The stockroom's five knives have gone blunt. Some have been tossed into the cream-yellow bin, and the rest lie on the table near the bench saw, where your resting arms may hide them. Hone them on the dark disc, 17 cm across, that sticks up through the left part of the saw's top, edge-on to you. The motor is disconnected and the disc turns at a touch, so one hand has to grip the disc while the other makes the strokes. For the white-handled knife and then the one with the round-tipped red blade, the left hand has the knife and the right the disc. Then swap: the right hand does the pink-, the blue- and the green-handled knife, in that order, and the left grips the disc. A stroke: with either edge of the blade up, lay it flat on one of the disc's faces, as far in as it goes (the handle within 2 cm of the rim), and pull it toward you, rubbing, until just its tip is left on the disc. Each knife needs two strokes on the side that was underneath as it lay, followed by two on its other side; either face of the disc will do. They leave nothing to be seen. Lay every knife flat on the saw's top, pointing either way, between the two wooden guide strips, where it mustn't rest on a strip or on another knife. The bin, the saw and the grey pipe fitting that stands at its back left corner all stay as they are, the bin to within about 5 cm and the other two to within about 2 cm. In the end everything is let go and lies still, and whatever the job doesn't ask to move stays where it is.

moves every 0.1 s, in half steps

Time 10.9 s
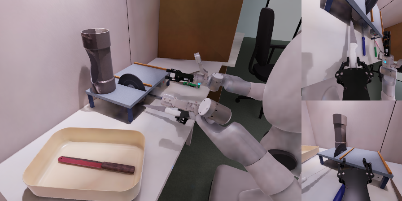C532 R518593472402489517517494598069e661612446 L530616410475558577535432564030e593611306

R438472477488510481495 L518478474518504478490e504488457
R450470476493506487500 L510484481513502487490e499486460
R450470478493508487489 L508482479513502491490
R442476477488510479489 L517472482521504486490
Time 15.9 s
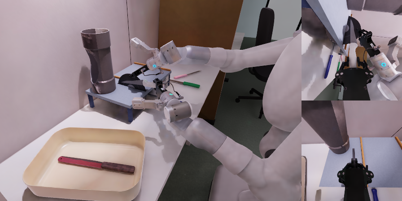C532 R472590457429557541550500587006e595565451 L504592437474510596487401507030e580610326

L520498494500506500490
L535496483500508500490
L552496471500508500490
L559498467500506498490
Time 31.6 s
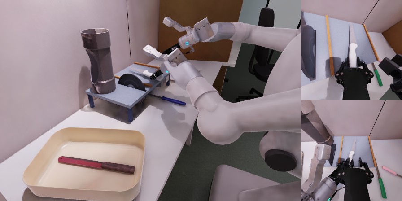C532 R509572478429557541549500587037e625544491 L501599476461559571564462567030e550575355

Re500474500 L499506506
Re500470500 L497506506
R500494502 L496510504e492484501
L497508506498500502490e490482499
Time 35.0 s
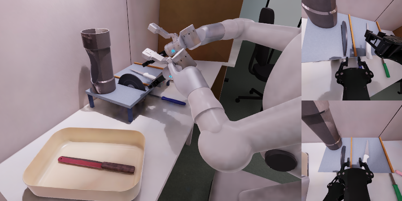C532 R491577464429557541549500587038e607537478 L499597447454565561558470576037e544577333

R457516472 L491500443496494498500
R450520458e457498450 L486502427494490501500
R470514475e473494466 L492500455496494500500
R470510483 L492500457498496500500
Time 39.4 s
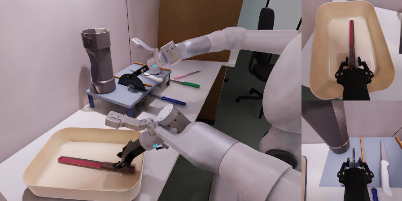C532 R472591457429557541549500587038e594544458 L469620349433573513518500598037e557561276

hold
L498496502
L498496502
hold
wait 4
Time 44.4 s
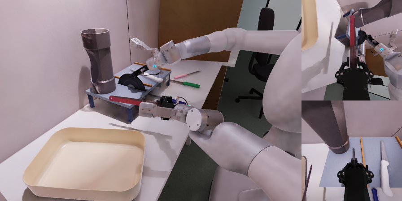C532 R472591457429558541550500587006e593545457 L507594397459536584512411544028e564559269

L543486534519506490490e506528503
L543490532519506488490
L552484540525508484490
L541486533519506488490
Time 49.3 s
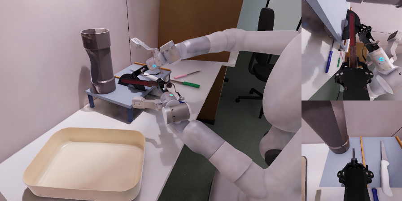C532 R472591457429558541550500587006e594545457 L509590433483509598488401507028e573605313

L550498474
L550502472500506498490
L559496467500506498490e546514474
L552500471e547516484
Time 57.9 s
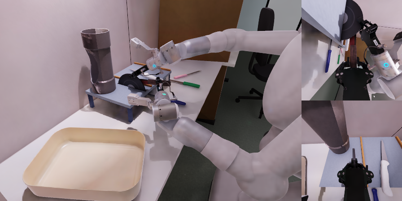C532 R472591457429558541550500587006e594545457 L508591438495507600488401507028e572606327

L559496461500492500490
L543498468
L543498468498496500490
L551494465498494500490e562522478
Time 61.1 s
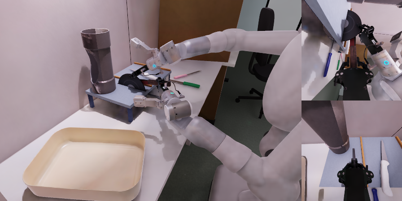C532 R472591457429558541550500587006e594545457 L508591438478509597488401507028e581610327

L559494461500492500490
L544500470
L542500470498494500490e539508462
L551494465498492500490e547508458
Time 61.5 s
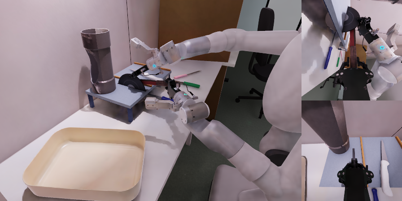C532 R472591457429558541550500587006e594545457 L518589432474509596488401506028e591613320

L548498470
L550500470498496500490
L553496465498494502490
L544496472
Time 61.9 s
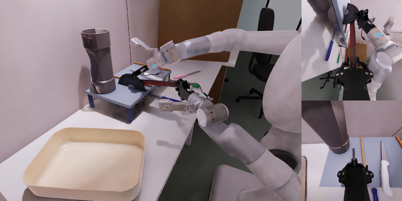C532 R472591457429558541550500587006e594545457 L529588426471509595488401506028e600614313

Re500500500 L519502484e516498477
L521500482498494500490
L532496477498492500490
L529498483
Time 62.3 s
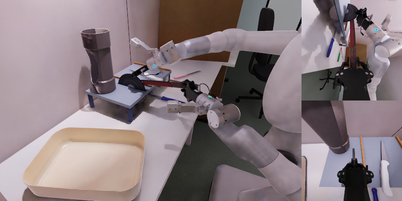C532 R472591457429558541550500587006e594545457 L534587422468510594488401506028e606613309

L525500488
L523500490
L523500490500502500490
L519500492
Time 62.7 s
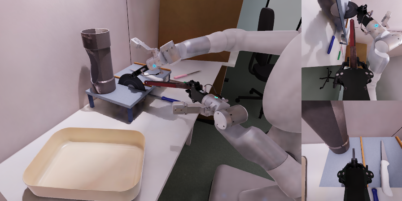C532 R472591457429558541550500587006e594545457 L539587421468510594488401507028e610613306

L515498493
L513498493
L511498493
L511498493500502500490
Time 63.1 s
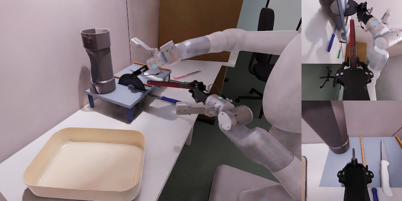C532 R472591457429558541550500587006e594545457 L542586419469510595488401506028e612612305

L510498495
L504500496
hold
hold
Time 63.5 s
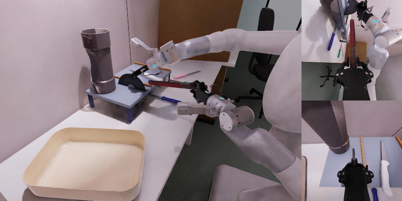C532 R472591457429558541550500587006e594545457 L543586419470510595488401507028e612612304

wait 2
L496500520491504511490
L492502541482510522490
R500500500500500500532 L482500552478510528490
R500500500500500500532 L474502550478508528490
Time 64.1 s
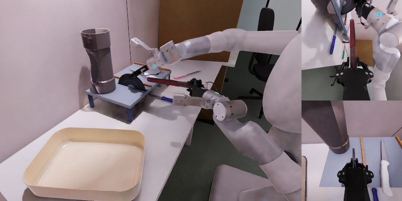C532 R472591457429558541550500587021e594545458 L540588426472518594502402520028e602613308

R506490495500500500526 L468504553476506526490
R511478493500500500508 L462504551474504526490
R528458498 L458502552476504526490
R542446502498500504500 L456502550476504526490
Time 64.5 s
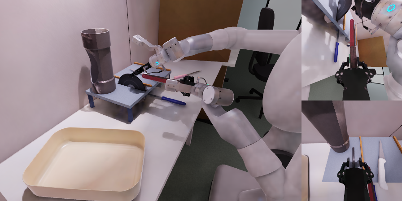C532 R476586455429558540550500587037e596544462 L533591435471531591520409537028e587612317

R552458522496502504500 L458502546478502524490
R557476537496504504500 L461500542480502522490
R552488540 L471500533483504516490
R550498540498504500492 L472500529485504515490
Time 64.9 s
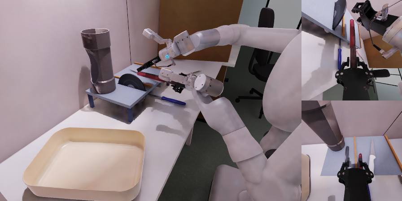C532 R487582461429557540551503586036e604542474 L526592442468539586533419548028e576608325

R552508546498504498492 L470502529485502515490
R557514551496506496494 L471504531483502516490
R537512533 L482498522489502511490
R535510531498504498492 L480498522489502511490
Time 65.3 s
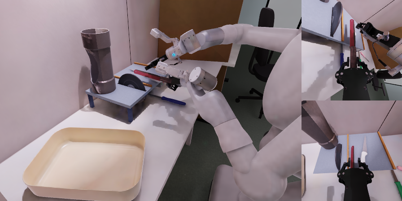C532 R496583469431559541554504584029e611543481 L521593447465544583540427555028e570605330

R545514538498504496492 L474502524485502513490
R557520553497506494495 L468502529483502516490
R537512533e530486523 L480498520489502511490
R537512533500504496492e530484521 L480498520489502511490e469474517
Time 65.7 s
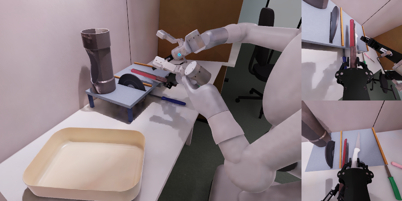C532 R504587476434562542556504583021e618543487 L516594451463549579547436561028e565601335

R546510540500504498492 L474502524485502513490
R557516553498508496495 L464500525481502516490
R537514533500506496500 L477498518489502509490
R537514531500504496493 L480496520489502511490
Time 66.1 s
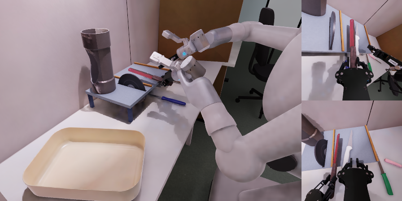C532 R513589483437564544559504580014e626542492 L511595455460554574553447566028e559595339

R547518538498504496493 L474502524485504513490
R559522553497506494500 L468498529481504516490
R537516531e531490513 L477494518489502511490
R537516529500504496500 L482494520489502509490e473464516
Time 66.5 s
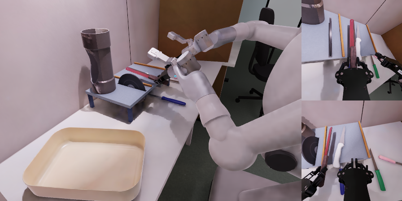C532 R522592490440566544562503579007e634542495 L507596459458558570558458570028e555589344

R545512538500504496500 L474500522485504511490e470454523
R557518551497506494500 L464496525481504516490
R537512533 L477494518489502511490
R537512531498504498500 L487494515493502507490
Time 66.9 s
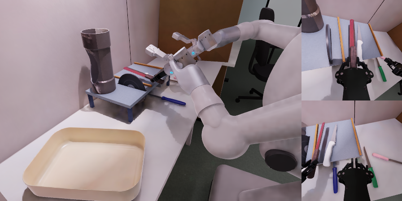C532 R530594498443568545564503577007e642541498 L502596463455561565562469572028e551583348

R547516536498504496500 L487500513491502507490
R561522551497508494500 L483498516491502509490
R539516531500504496500 L491496513495502506490e484472505
R539516529500504496500 L491496509494502505490e484472503
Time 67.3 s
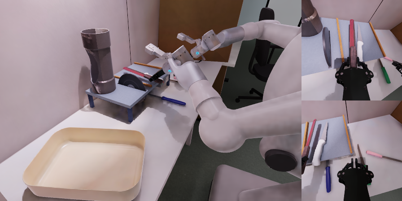C532 R539597505446570546567502574007e650542499 L500597465454563562564475572028e550579351

R547518536497504494500 L485496507493502507490
R558522549497506494500 L485498509493500507490
R539514531 L495496508
R539514529500504496500 L495500508496502502490
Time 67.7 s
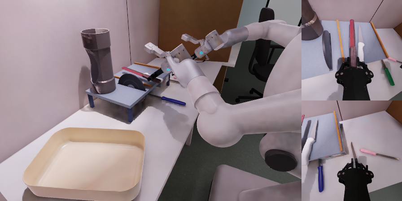C532 R547600512449572547569501572007e658542500 L498597466452564560566480573028e548575353

R543516532498504496500 L491504507496502502490e490476505
R547518538498506496500 L489502509496502504490e488474505
R534512527 L488498503496500504490
R526510520500502496500 L488502503496500504490
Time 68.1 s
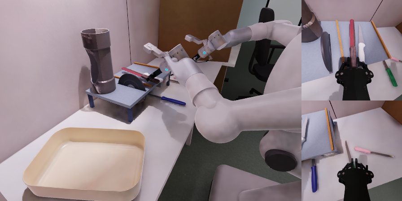C532 R555602518452574547571501570007e664542500 L496598467452565559567483573028e547572354

R524510518 L491504507494500505490
R521510516500502498500 L493504509494500505490
R515506511 L493500511496502504490
R506504503 L491504509496502504490e495476508
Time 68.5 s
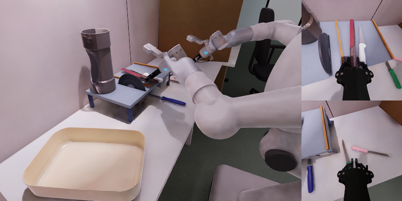C532 R558603520453574548572500570007e667542500 L495600469451566558568486572028e547570356

L491504507e493478507
L488504503
L490506503498500502490
L494506505
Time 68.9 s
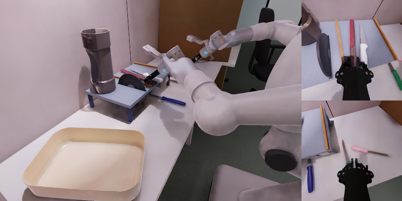C532 R558603520453574548572500570007e667542500 L494602469451566557568488572028e547568356

L496502504
L496502504
L496502502
Le496490502
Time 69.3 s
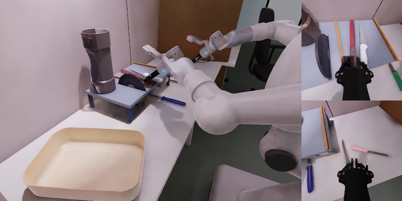C532 R558604520453574548572500570007e667542500 L494602470451566557568488572028e547568357

Le496490500
L496502498
L496502496
L496502496
L498502496
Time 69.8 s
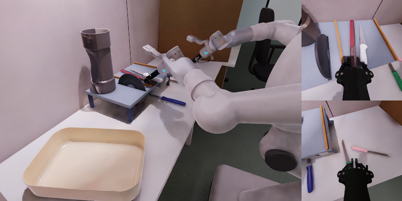C532 R558604520453574548572500570007e667542500 L493602470451566557568488572028e546567357

hold
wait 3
L500502500498500500514
L500502500498500500507
L500502500498500500506
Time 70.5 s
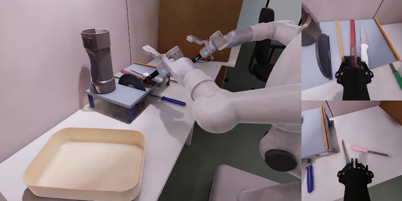C532 R558604520453574548572500570007e667542500 L493602470450566556568489573035e546566357

L502498502
L502498502
hold
R482514520496506496500 L504490502
R465530539494510495500 L504482500
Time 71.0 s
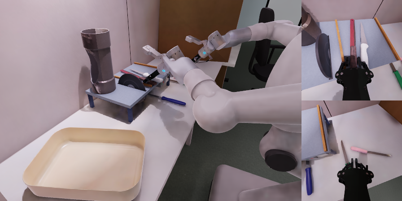C532 R556605523456576548573500568007e664542500 L494602470450567556568490573035e546566357

R456536546491510493500 L504474498
R472524527495506494500 L500480498
R470522529496508496500 L495470486500496504500
R463530539494510495500 L492456477501492506500
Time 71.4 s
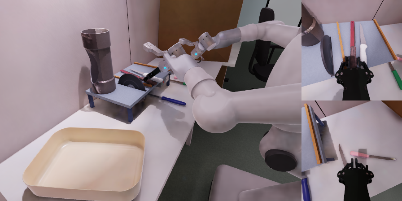C532 R550611531462580547577500563007e654544500 L494597468448566555567491574035e546565356

R456536546491512493500 L492444475501492506500
R470522527496506496500e455522492 L494462482e487482487
R472522527496506496500e455528490 L484462477501492506500e487480485
R465532537492510495500 L466456461499486512500
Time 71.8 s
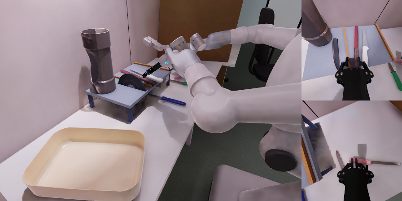C532 R543617538467583545581500559007e643547498 L492590463443564551563494578035e544563353

R454538544490512495500 L464446455499484514500
R468522525494508497500 L477464472501490508500
R489522507 L464478481501488508500
R498532498e495528494 L442486475501484510500
